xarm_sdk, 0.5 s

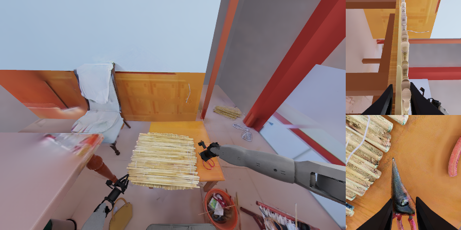R 540 -196 54, 22 11 -97, 44 -90 -1, 30. L 414 393 11, 90 -44 0, 0 0 100, 22. Base. Camera 154 61 827, 77 0 -64, 0 -100 0
right.set_servo_cartesian([539.9, -195.8, 54.0, -179.6, -14.3, 25.7])
right.set_gripper_position(279)
left.set_servo_cartesian([414.2, 392.9, 11.4, 90.2, 0.1, 64.1])
left.set_gripper_position(206)
base.move(0.0, 0.0, 0.0)

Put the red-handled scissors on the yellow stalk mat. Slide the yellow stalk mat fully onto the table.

right.set_servo_cartesian([566.4, -142.0, 54.1, -179.6, -14.6, 25.8])
right.set_gripper_position(0)
left.set_servo_cartesian([468.2, 380.0, 12.1, 90.3, 0.1, 64.3])
left.set_gripper_position(0)
